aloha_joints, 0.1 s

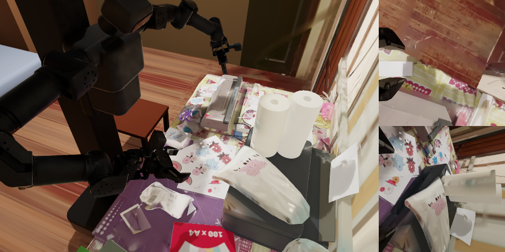R joints 10 -87 35 -131 -56 -7 -6, 365 -187 237, 65 65 -40, 71 -71 0, 107. L joints -4 76 -31 -47 79 44 -17, 235 748 56, 22 13 -97, 44 -90 -2, 48. Camera 600 -723 961, -28 68 -68, 92 38 0
[-0.077, 1.327, -0.539, -0.825, 1.370, 0.762, -0.298, 0.45, 0.173, -1.516, 0.603, -2.284, -0.981, -0.121, -0.109, 1.00]

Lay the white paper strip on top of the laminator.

[-0.262, 1.204, -0.592, -0.664, 1.206, 0.777, -0.362, 0.44, 0.173, -1.516, 0.603, -2.284, -0.981, -0.121, -0.109, 1.00]
